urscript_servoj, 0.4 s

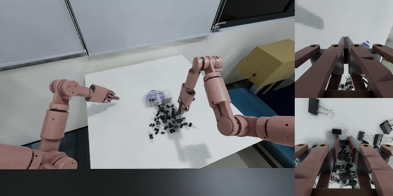R joints -48 107 110 -71 -17 107 80, 502 -199 31, 0 1 -100, -97 -23 0, 18. L joints -109 -116 92 -108 -2 87 -64, 570 187 77, 48 -46 -74, 53 -52 67, 0. Torso joints 67. Base. Camera 59 0 658, 66 0 -75, 0 -100 -1
servoj([-0.8431, 1.8655, 1.9166, -1.2437, -0.2938, 1.8601, 1.3972]) # right
rq_move(200) # right
servoj([-1.8978, -2.0221, 1.6076, -1.8852, -0.0316, 1.5178, -1.1207]) # left
rq_move(255) # left
set_torso([0.067])
set_base([0.000, 0.000, 0.0000])

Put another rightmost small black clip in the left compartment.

servoj([-0.7761, 1.8817, 1.7885, -1.2382, -0.2886, 1.8777, 1.2026]) # right
rq_move(219) # right
set_base([0.000, 0.000, -0.0003])
